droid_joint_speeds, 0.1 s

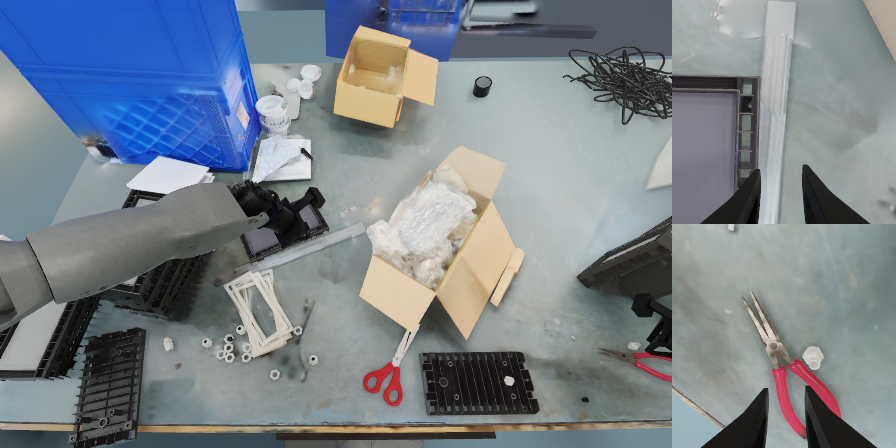R joints -30 -89 76 91 -32 -26 37, 332 -610 79, -1 6 -100, 77 -64 -5, 23. L joints 59 51 -91 -92 52 36 17, 578 151 116, 23 -41 -89, -87 -50 0, 25. Torso joints -102. Base. Head 0 58. Camera 160 62 819, 53 1 -85, 2 -100 0

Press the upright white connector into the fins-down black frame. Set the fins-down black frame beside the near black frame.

[0.00, 0.00, 0.00, -0.03, 0.36, 0.07, 0.00, 0.73, 0.13, -0.16, -0.14, 0.28, -0.13, 0.00, 0.39, 0.71, 0.000, 0.000, 0.000, 0.00, 0.00, 0.00]
